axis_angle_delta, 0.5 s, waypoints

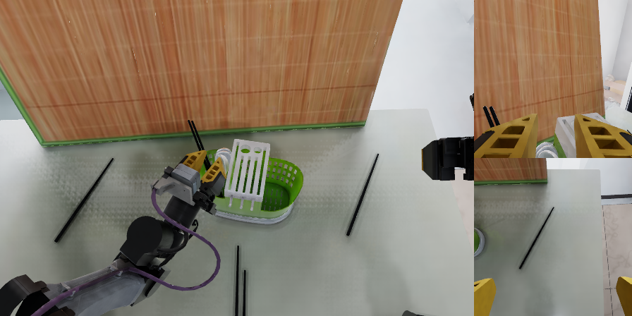R 275 -358 315, 49 -2 -87, -1 -100 1, 93. L 330 60 239, 84 -51 19, -53 -84 7, 25. Camera 32 22 849, 44 -2 -90, -5 -100 -1

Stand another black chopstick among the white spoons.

right position: 0.0 0.0 0.0
left position: -1.5 3.6 0.5; rotation: 0.76 0.58 -0.29 6.9; gripper: 2.6
